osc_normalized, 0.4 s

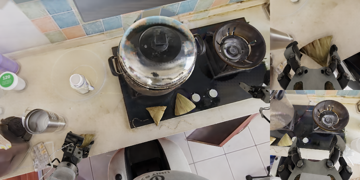R 332 -476 209, 82 7 -57, 9 -100 0, 104. L 278 276 25, 67 -26 -70, -53 -82 -20, 98. Camera 248 24 863, 23 -6 -97, -24 -97 0

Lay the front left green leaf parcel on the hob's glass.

[0.000, 0.000, 0.000, 0.000, 0.000, 0.000, -0.73, 0.001, -0.002, 0.214, 0.000, 0.000, 0.000, -0.23]
